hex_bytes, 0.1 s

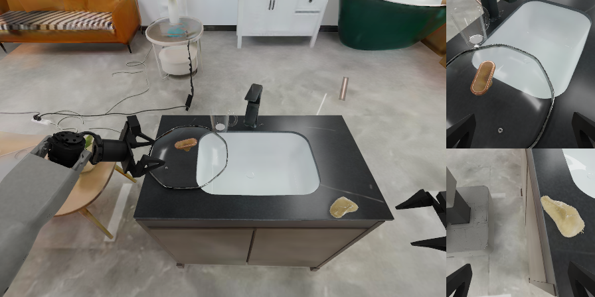R 468 553 209, -74 67 6, 8 0 100, 89. L -196 496 399, 74 55 39, 47 0 -88, 89. Base. Head 0 50. Camera 664, 0 77 64, 100 0 0

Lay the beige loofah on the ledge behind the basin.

80080080080080080002980080080080080080002B840801800800800
